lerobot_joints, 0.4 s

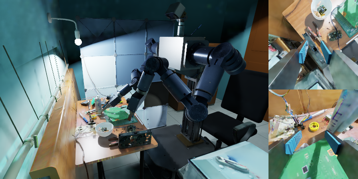R joints 138 -106 4 55 -4 -79 -81, 551 -102 78, 77 -14 -63, -23 -97 -7, 53. L joints -125 -77 135 -117 -33 109 -20, 457 267 190, 27 -22 -94, -65 -76 -1, 30. Camera 678 926 599, -32 -88 -34, -94 34 0
{"right_j1.pos": 138.1, "right_j2.pos": -106.5, "right_j3.pos": 3.7, "right_j4.pos": 54.9, "right_j5.pos": -4.4, "right_j6.pos": -79.3, "right_j7.pos": -80.7, "right_grip.pos": 58, "left_j1.pos": -124.8, "left_j2.pos": -77.0, "left_j3.pos": 135.1, "left_j4.pos": -117.4, "left_j5.pos": -33.3, "left_j6.pos": 108.8, "left_j7.pos": -20.2, "left_grip.pos": 32}

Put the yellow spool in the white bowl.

{"right_j1.pos": 138.4, "right_j2.pos": -106.9, "right_j3.pos": 3.4, "right_j4.pos": 51.1, "right_j5.pos": -4.0, "right_j6.pos": -75.9, "right_j7.pos": -80.4, "right_grip.pos": 58, "left_j1.pos": -124.8, "left_j2.pos": -77.0, "left_j3.pos": 135.1, "left_j4.pos": -117.4, "left_j5.pos": -33.3, "left_j6.pos": 108.8, "left_j7.pos": -20.2, "left_grip.pos": 32}
